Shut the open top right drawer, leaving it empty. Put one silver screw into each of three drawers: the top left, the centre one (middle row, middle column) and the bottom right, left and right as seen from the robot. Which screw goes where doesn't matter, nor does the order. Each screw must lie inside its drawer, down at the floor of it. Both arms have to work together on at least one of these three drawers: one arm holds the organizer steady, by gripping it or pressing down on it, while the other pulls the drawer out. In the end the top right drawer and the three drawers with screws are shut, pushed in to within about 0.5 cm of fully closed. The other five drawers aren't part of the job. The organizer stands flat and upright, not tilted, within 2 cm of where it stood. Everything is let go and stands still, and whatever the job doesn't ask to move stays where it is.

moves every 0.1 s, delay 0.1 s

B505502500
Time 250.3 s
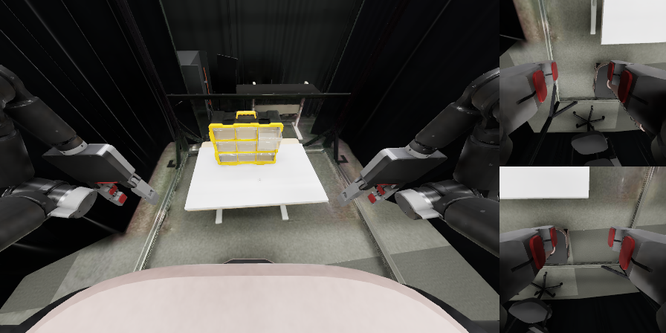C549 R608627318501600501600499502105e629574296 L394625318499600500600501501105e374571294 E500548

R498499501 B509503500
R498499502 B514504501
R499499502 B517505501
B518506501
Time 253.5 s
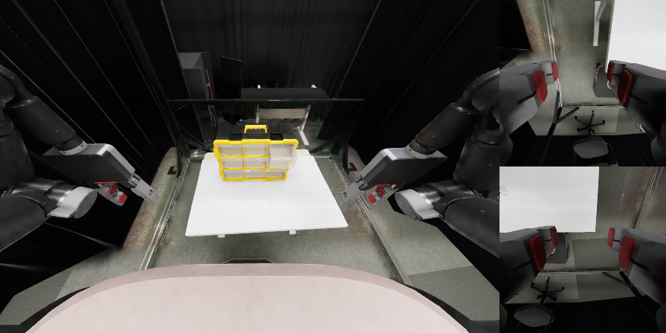C549 R604628312501600501600499500105e624575289 L390626315499600501600501499105e370572292 E500548

B518506502
B518506502
B518507502
B518507501
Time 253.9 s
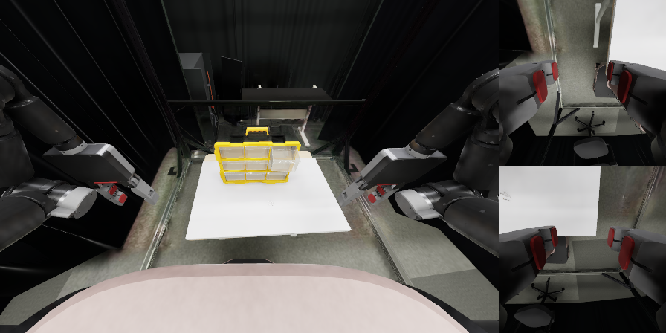C549 R604627319501600501600499502105e624574297 L390626318499600501600501501105e370571294 E500548

B518506501
B518506501
B513504501
B508503501
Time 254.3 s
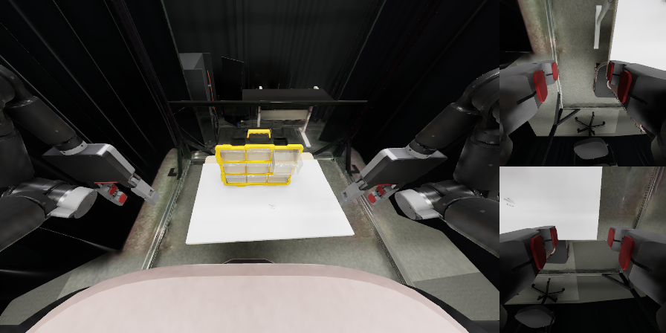C548 R606625318501600501600499502105e627572296 L392624316499600501600501501105e372569292 E500548

hold
hold
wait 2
R500507500e500507500 L500507500e500507500
R500514500e500514500 L500514500e500514500
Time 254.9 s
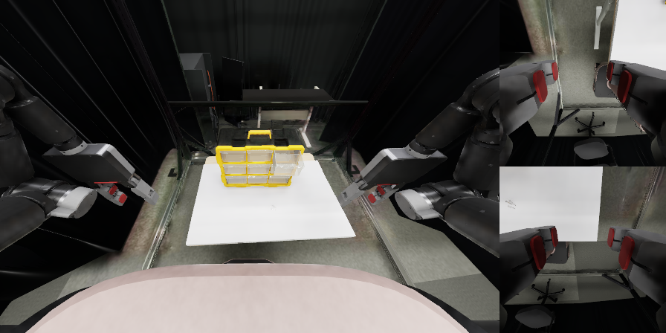C549 R607626314501600501600499501105e627573292 L393625314499600501600501501105e373571290 E500548

R500516499e500517501 L500517499e499517501
R500517499e501517503 L500517499e499517502
R500511499e502512505 L500511499e499512504
R500505500e502506507 L500505500e498506506
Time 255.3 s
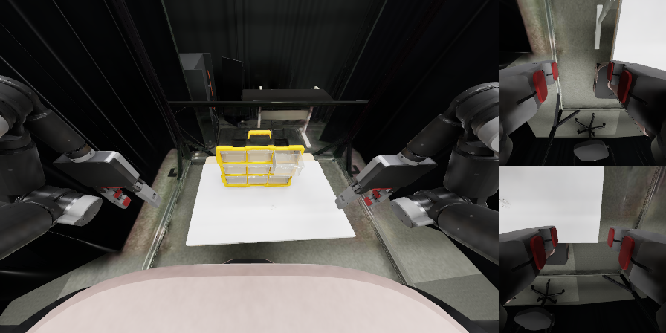C549 R607632314501600501600499501105e627579290 L393631314499600500600501501105e373576289 E500548

Re502503508 Le497503507
Re503502508 Le497502507
R500501500e503503508 L500501500e497503507
Re503503508 Le497503507
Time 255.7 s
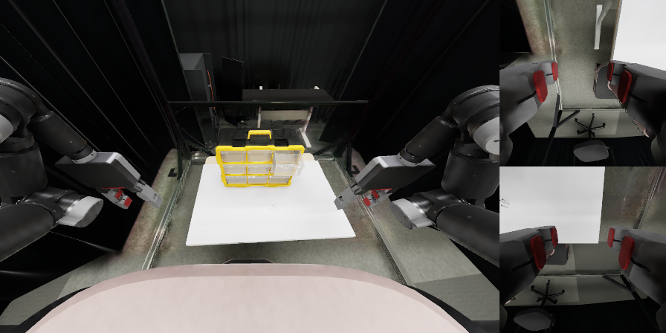C549 R607633314501600502600499501105e627580290 L393632314499600501600501501105e373577289 E500548

Re503502508 Le497502507
Re503502508 Le497502507
Re503502508 Le497502507
Re503502508 Le497502507
Re502502508 Le498502507
Re502502509 Le498502507
Re503502508 Le497502507
Re503502508 Le497502507
Re503502508 Le497502507
Re503502508 Le497502507
Re503502508 Le497502507
Re503502508 Le497502507
Re503502508 Le497502507
Re502502509 Le497502507
Re502502508 Le497502507
Re503502508 Le497502507
Re503502508 Le498502507
Re503502508 Le498502507
Re503502508 Le497502507
Re503502508 Le497502507
Re502502508 Le497502507
Re502502509 Le497502507
Re503502508 Le497502507
Re503502508 Le497502507
Re503502508 Le497502507
Re503502508 Le497502507
Re503502508 Le497502507
Re503502508 Le497502507
Re499501501 Le500501501
Re498501502 Le501501502
Re499501503 Le501502503
Re499502504 Le501502504
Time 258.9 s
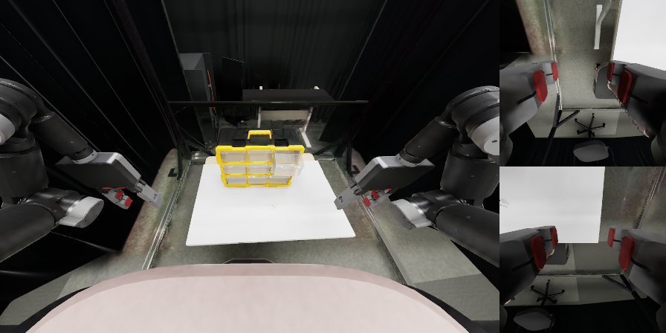C549 R607633314501600501600499501105e626580290 L393632314499600501600501501105e374577289 E500548

Re499502505 Le500502504
Re500502506 Le500502505
Re500502507 Le500502506
Re501502507 Le499502506
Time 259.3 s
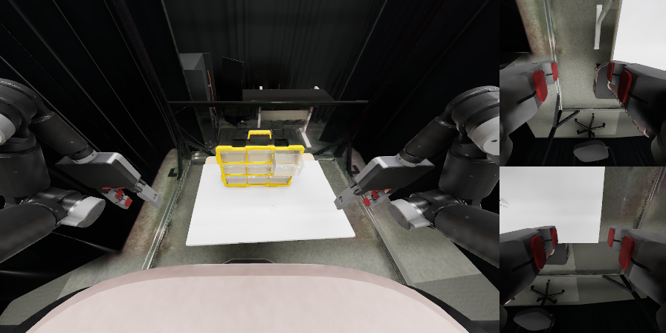C549 R607633314501600501600499501105e625580290 L393632314499600501600501501105e375578289 E500548

Re501502507 Le498502506
Re502502507 Le498502506
Re502502507 Le498502506
Re502502508 Le498502507
Re502502508 Le498502507
Re502502508 Le498502507
Re502502508 Le498502507
Re502502509 Le498502507
Re502502509 Le498502508
Re502502509 Le498502508
Re502502509 Le497502508
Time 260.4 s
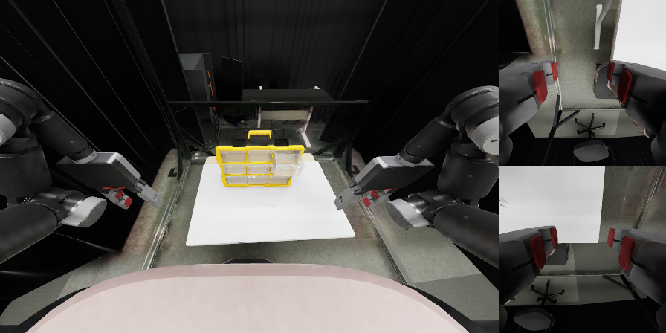C549 R607633314501600501600499501105e625581290 L393632314499600501600501501105e375578289 E500548

Re503502509 Le497502507
Re503502509 Le497502508
Re503502509 Le497502508
Re503502509 Le497502508
Re503502509 Le497502508
Re503502509 Le497502508
Re502502509 Le497502508
Re502502509 Le497502508
Re503502509 Le497502508
Re503502509 Le498502508
Re503502509 Le498502508
Re503502509 Le497502507
Re503502509 Le497502507
Re502502509 Le497502507
Re502502509 Le497502508
Re503502509 Le497502507
Re503502509 Le497502508
Re503502509 Le497502508
Re503502509 Le497502508
Re502502509 Le497502508
Re502502509 Le498502508
Re503502509 Le498502508
Re503502509 Le497502508
Re503502509 Le497502507
Re503502509 Le497502507
Re502502509 Le497502508
Re502502509 Le497502508
R494497501501499500480
R489495502501499500480
R487494503501499500510e507488502
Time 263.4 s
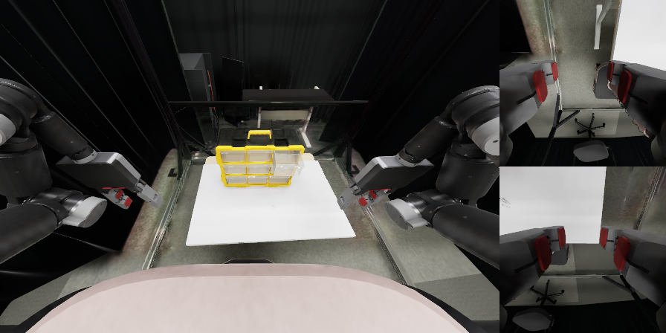C549 R606633315501600502600499502080e624580291 L393632314499600501600501501105e375578289 E500548

R487494504502498501500e512485501
R491495503
R489495503502499500500
R487494503e507485502
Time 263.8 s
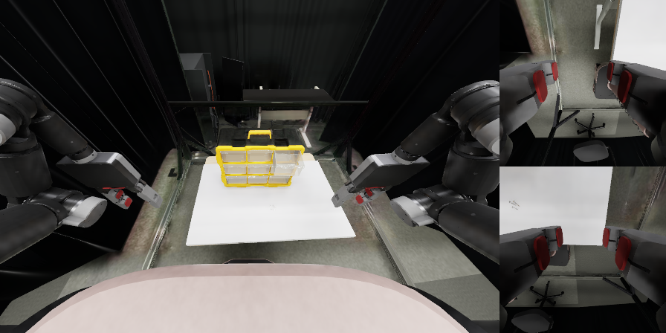C549 R600630316500600504600500504085e626576292 L393632314499600501600501501105e375578289 E500548

R490496502e513483500
R495496502501499499480
R490495503502498500481
R487494504
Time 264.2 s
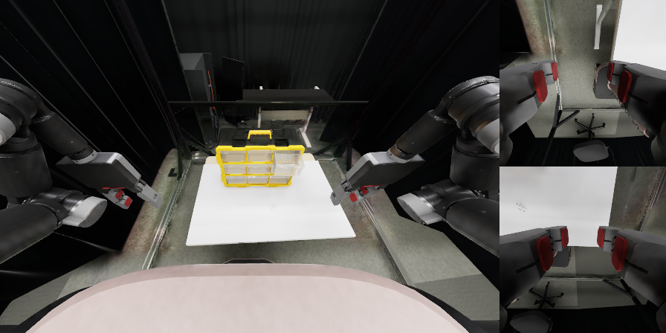C549 R596628317500600506600500506065e627571293 L393632314499600501600501501105e375578289 E500548

R487494503501499501500e502486503
R487494503502499500500e504486502
R490494504502499499500
R488494504502498500500
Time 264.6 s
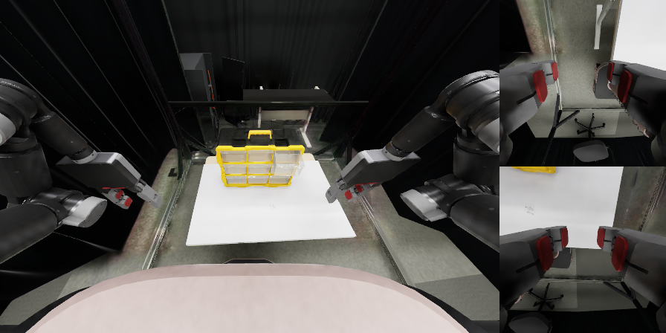C549 R590626318499600509600500508065e627567294 L393632314499600501600501501105e375578289 E500548

R491496502
R491496502501499501481
R489495503501499501481
R487494503501499500500
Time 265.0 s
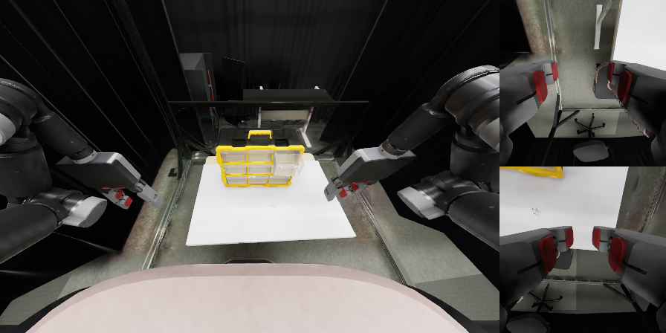C549 R586624319498599510600501510045e624565296 L393632314499600501600501501105e375578289 E500548

R487494503502499500500
R487494503502498500500e496491503
R487495503e496491503
R488494504502499500500
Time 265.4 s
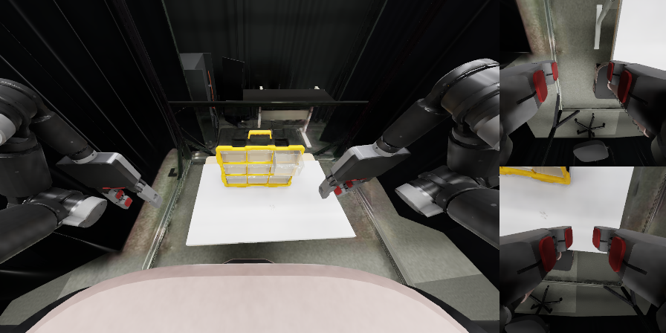C549 R580622321498599513599501512045e621562297 L393632314499600501600501501105e375578289 E500548

R491496503
R492496502501499500480
R489495503501499501481
R487494504502499501500
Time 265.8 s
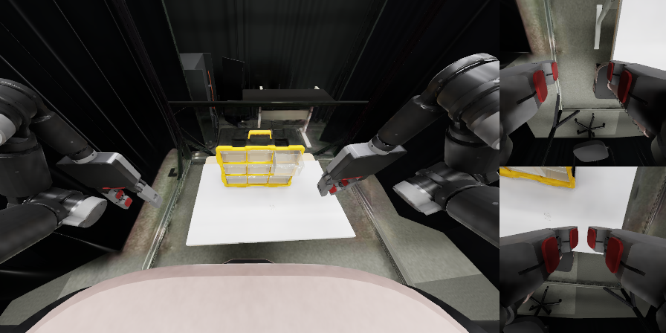C549 R576620322497599514599501513025e618560298 L393632314499600501600501501105e375578289 E500548

R487495503502498500500
R487495503
R487494503501499500500
R487494503502499501500
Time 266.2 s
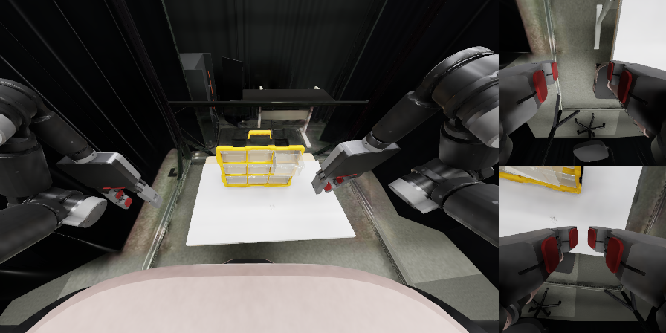C549 R571618323496599516599501515025e614558299 L393632314499600501600501501105e375578289 E500548

R491496502
R491497503501499500490
R489497504502499500488
R487497504
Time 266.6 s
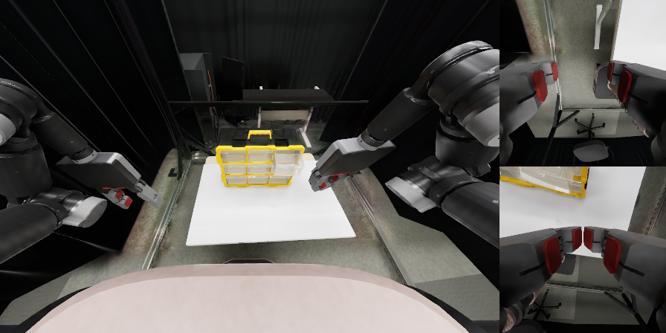C549 R566616324495598518599501516013e611557300 L393632314499600501600501501105e375578289 E500548

R487497504501499500500
R487497505502499500500
R486497505
R486496504502500500500
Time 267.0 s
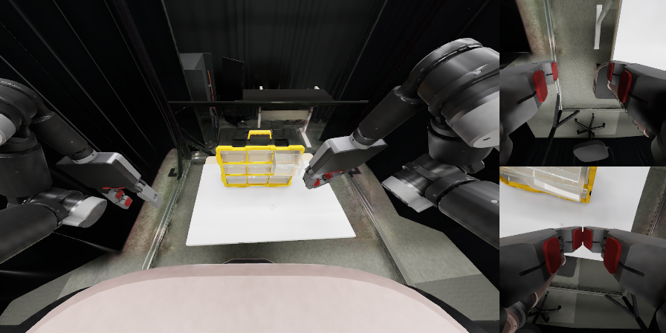C549 R561615326495598521599501517013e607555301 L393632314499600501600501501105e375578289 E500548

R492497502
R492499503
R488500505502500501500
R486500505
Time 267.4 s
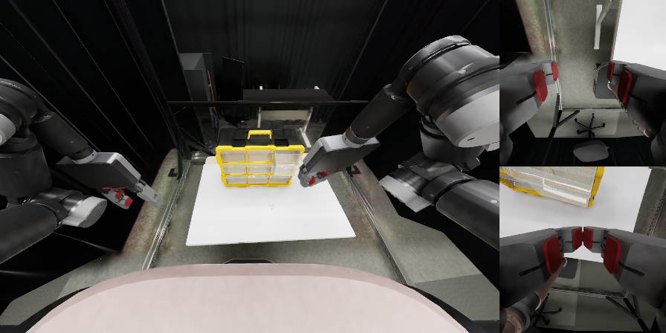C549 R556614328495597523599501517013e603554301 L393632314499600501600501501105e375578289 E500548

R487499505502500500500e485505501
R487499506502501500500e483506500
R486500504502501501500
R487500505
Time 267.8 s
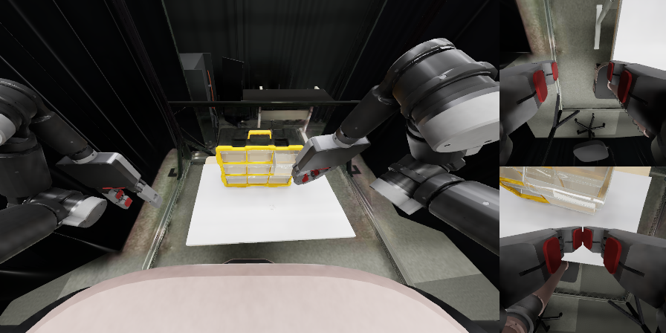C549 R551614330494596526599501517013e598555301 L393632314499600501600501501105e375578289 E500548

R491500504
R492500505502501500500
R490500508503501500500e486506499
R489500509502501500500e484507499
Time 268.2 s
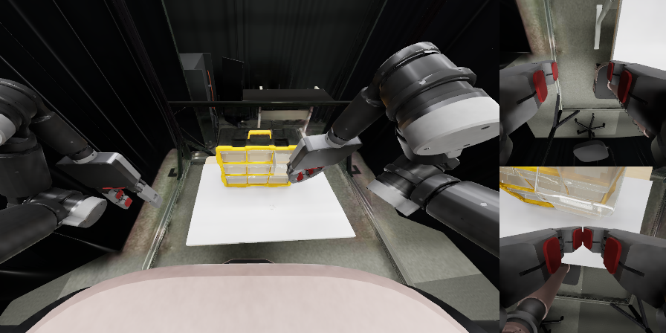C549 R547614333494596529599501515013e594555301 L393632314499600501600501501105e375578289 E500548

R488500508502501500500
R490500508502501500500
R495500510502502500500
R499500513502502500500
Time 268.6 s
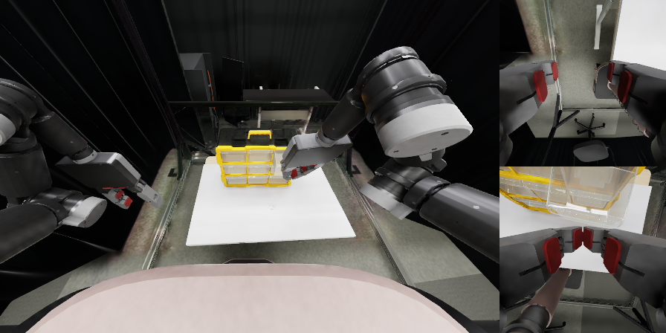C549 R542614336495595532599501513013e590557300 L393632314499600501600501501105e375578289 E500548

R500500514502502500500e494507499
R500500510502502500500e492509499
R498501509502502501500
R499500512
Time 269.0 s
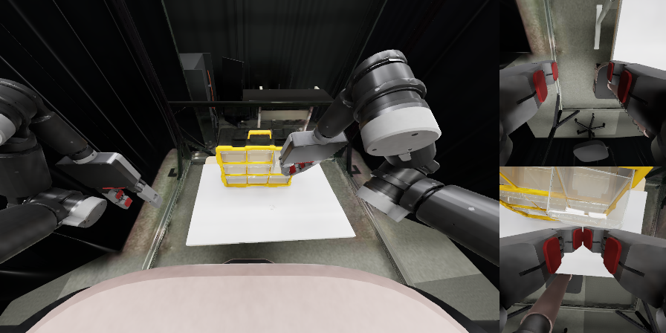C549 R542614342495594535599501510013e588558300 L393632314499600501600501501105e375578289 E500548

R500500512501502500500
R500500510502503500500
R500500509e494505499
R500500509501501500500e494505499
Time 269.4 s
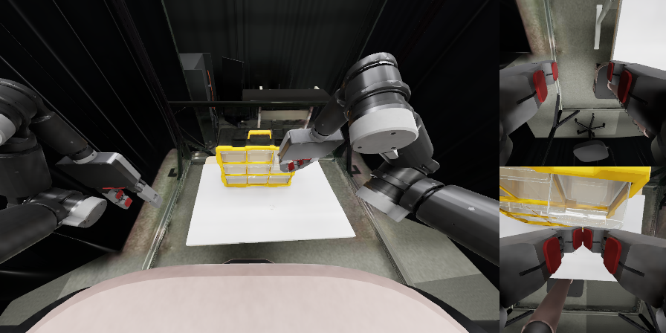C549 R542614346496593537600501507013e587558300 L393632314499600501600501501105e375578289 E500548

R499500508501502500500
R499500507
R499500506501501500500
R500500506
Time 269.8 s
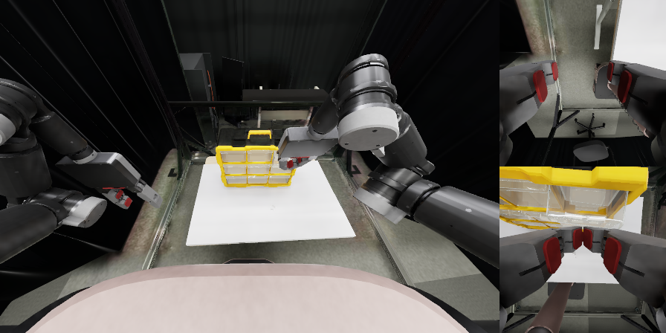C549 R542614349497592538600501505013e586559300 L393632314499600501600501501105e375578289 E500548

R500500505501501500500
R500500504e496505499
R500500504e496505499
R499500504501501500500
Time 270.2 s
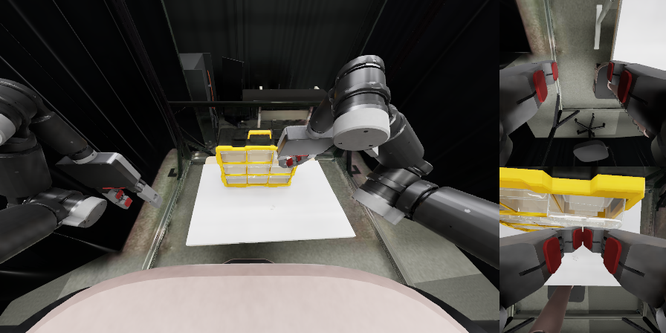C549 R542614352497592540600501504013e585559300 L393632314499600501600501501105e375578289 E500548

R500500504
R500500503
R500500503
R500500503
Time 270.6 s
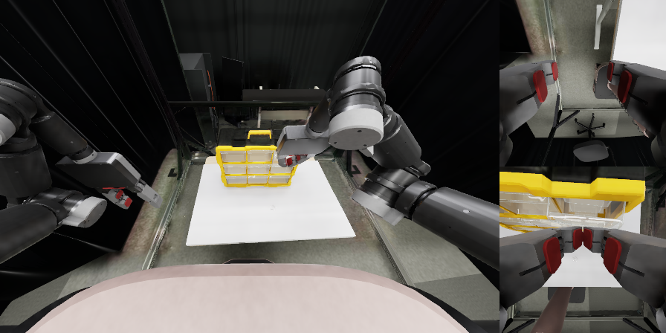C549 R541614353498591540600501503013e585560299 L393632314499600501600501501105e375578289 E500548

R500500502501501500500
R500500502
R500500503
R500500503
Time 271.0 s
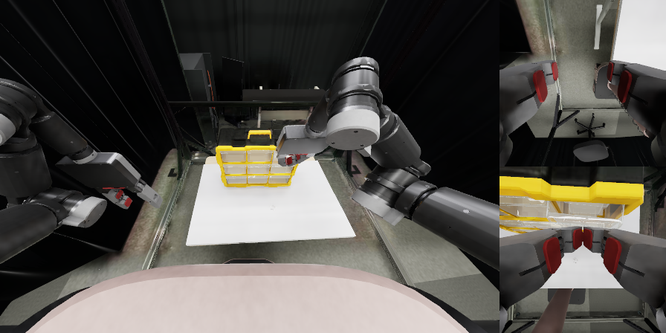C549 R541614354498591541600501502013e585560299 L393632314499600501600501501105e375578289 E500548

R500500502
R500500502
R500500503501501500500
R500500503e496504499
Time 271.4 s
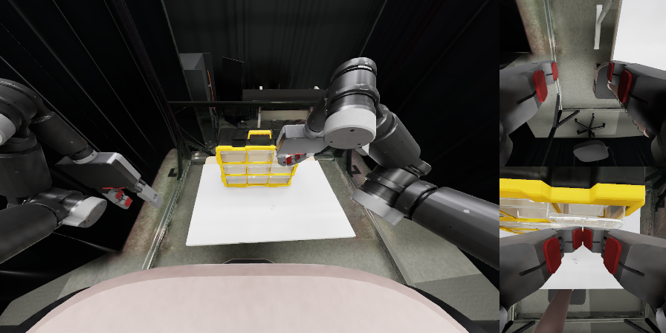C549 R541614355498591542600501502013e584560299 L393632314499600501600501501105e375578289 E500548

R500500502
R499500501
hold
hold
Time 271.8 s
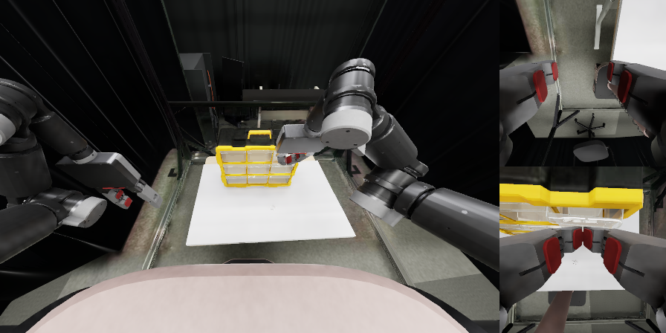C549 R542614356499591542600501501013e584560299 L393632314499600501600501501105e375578289 E500548

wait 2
R499500502
R500500504
R500500504
R500500503
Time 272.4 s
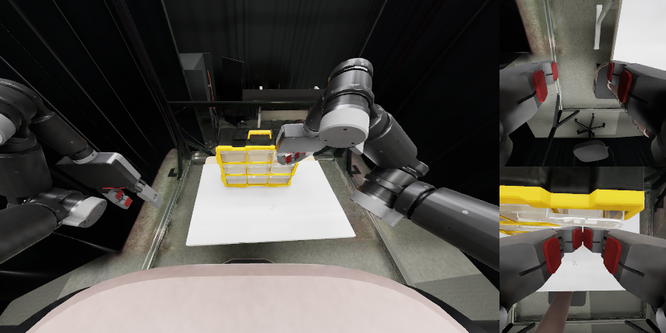C549 R541614357498591542600501501013e584560299 L393632314499600501600501501105e375578289 E500548

R500500503
R500500503
R500500503
R500500503
